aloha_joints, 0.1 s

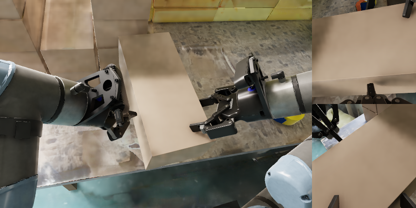R joints -73 -46 -139 -52 122 -21, 285 -208 305, 29 65 -70, 77 -59 -23, 88. L joints -100 -67 -127 -57 52 75, 320 -56 298, 15 -65 -74, -98 -3 -17, 0. Camera 85 7 754, 47 -24 -85, -25 -96 13
[-1.746, -1.163, -2.213, -0.997, 0.906, 1.305, 0.00, -1.279, -0.797, -2.423, -0.914, 2.136, -0.358, 1.00]

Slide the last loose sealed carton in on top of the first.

[-1.733, -1.151, -2.210, -1.017, 0.897, 1.322, 0.00, -1.255, -0.791, -2.425, -0.901, 2.126, -0.335, 1.00]
